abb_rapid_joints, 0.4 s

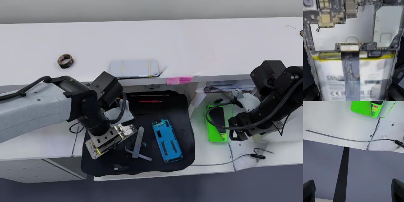R joints -1 84 58 -65 0 -13, 237 -315 102, -1 0 -100, 21 -98 0, 82. L joints -36 101 68 -53 3 23, 259 111 68, 3 -9 -100, -86 -52 2, 69. Camera 55 -1 570, 56 -6 -83, -6 -100 3
T_ROB_R: MoveAbsJ [-0.9,84.2,58.4,-64.9,0.1,-12.8], vmax, fine, tool0;
T_ROB_R: g_MoveTo 81.8;
T_ROB_L: MoveAbsJ [-35.9,100.8,67.9,-52.6,3.0,22.7], vmax, fine, tool0;
T_ROB_L: g_MoveTo 69.0;

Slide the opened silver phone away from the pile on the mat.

T_ROB_R: g_MoveTo 81.1;
T_ROB_L: MoveAbsJ [-30.6,94.3,57.6,-47.0,1.7,-20.8], vmax, fine, tool0;
T_ROB_L: g_MoveTo 64.6;
